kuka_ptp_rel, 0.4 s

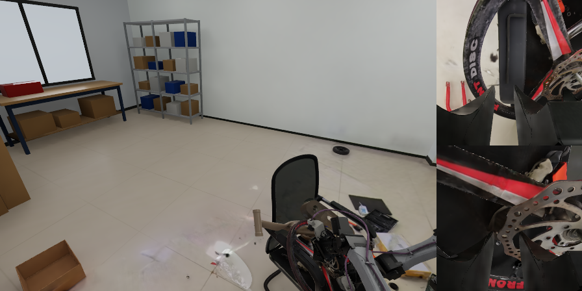R joints 62 103 65 -12 18 -44, 272 38 109, 56 40 -73, 79 2 62, 29. L joints -31 86 90 -61 -24 -31, 321 177 274, 64 9 -76, 13 -99 0, 21. Camera -65 853 1127, 81 -40 -43, -44 -90 0

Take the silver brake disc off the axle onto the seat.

R: PTP_REL {A1 -0.09, A2 -0.50, A3 -0.09, A4 0.17, A5 -0.07, A6 -0.24}
R: GRIP(0.0)
L: PTP_REL {A1 0.18, A2 -0.12, A3 -0.25, A4 0.10, A5 0.34, A6 0.43}
L: GRIP(21.7)
